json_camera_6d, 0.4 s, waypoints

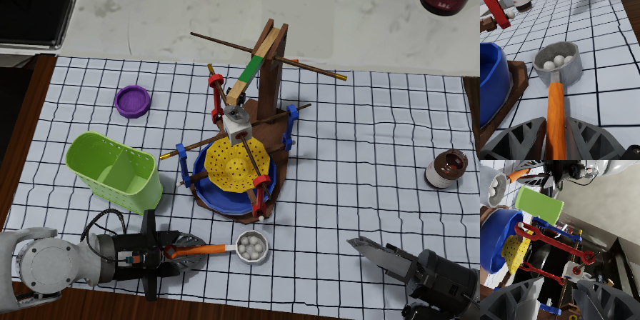R 178 122 650, -90 -38 20, -18 -10 -98, 30. L -74 162 783, 84 4 54, 4 99 -14, 15. Camera 806, 0 -42 -91
{"right": {"position": [0.178, 0.122, 0.650], "rotation": [-0.395, 0.919, -0.023, -0.175, -0.100, -0.979], "gripper": 0.030}, "left": {"position": [-0.074, 0.162, 0.783], "rotation": [0.535, -0.137, -0.833, 0.043, 0.990, -0.135], "gripper": 0.015}}

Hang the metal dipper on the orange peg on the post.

{"right": {"position": [0.178, 0.123, 0.650], "rotation": [-0.394, 0.919, -0.024, -0.175, -0.101, -0.979], "gripper": 0.030}, "left": {"position": [-0.093, 0.160, 0.736], "rotation": [0.467, -0.242, -0.850, 0.174, 0.968, -0.179], "gripper": 0.000}}
